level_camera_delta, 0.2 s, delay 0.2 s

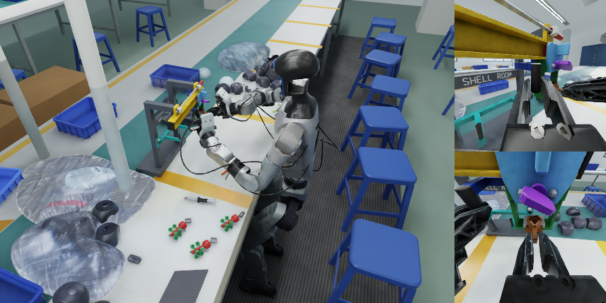R -79 690 1111, -91 32 28, 29 -1 96, 8. L -123 661 1047, -43 -33 84, 89 2 46, 14. Camera 893, 0 63 78, 100 0 0

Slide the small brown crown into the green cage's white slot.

R493500502500500500492 L500500500500500500486
